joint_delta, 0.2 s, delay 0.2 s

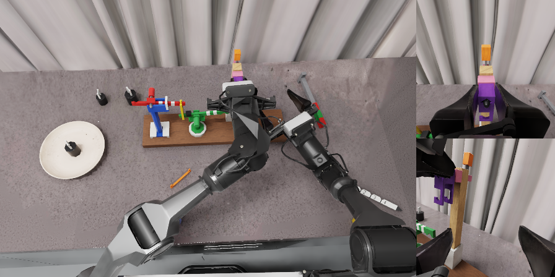R joints 2 92 -43 -35 -56 14, 440 -184 185, 87 48 8, 46 -87 19, 90. L joints -56 126 -134 67 64 -69, 452 -78 255, 96 1 -26, 1 -100 0, 22. Camera 2 9 852, 45 -1 -89, -3 -100 0

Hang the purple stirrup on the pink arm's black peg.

R500500500500500500501 L500500500500499500511
